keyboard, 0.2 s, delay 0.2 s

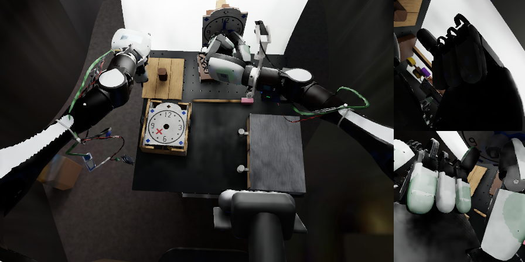R 72 571 489, -9 48 87, 99 -1 10, 28, tips 40 98 68, 43 48 76, 23 76 1, 39 72 -12, 53 71 -25. L -153 653 445, 44 89 11, 2 -13 99, 27, tips 33 -99 75, 36 -50 82, 15 -76 10, 30 -76 -4, 44 -76 -15. Camera 784, 0 93 36, 100 0 0

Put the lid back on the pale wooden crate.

R> d32 r9 s17 k6 e6 j9 z7 L> d7 f13 w12 k2 j1 z13 thumb 0 -1 0 index 0 1 0
